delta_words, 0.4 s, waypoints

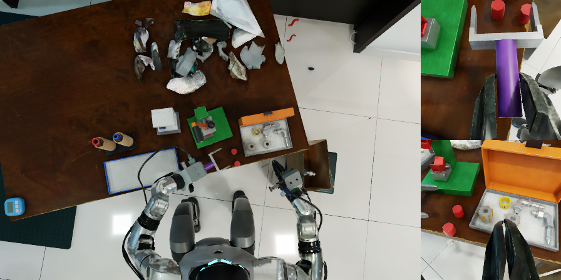R 209 1062 34, -43 34 84, 89 2 45, 0. L -25 1124 15, 70 62 37, 47 0 -88, 20. Camera 1189, 0 99 10, 100 0 0

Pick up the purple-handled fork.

R left 28 up 14 near 93 tipaway 14 ccw 21 tipright 4 L right 6 near 3 tipnear 1 tipright 2 close 20
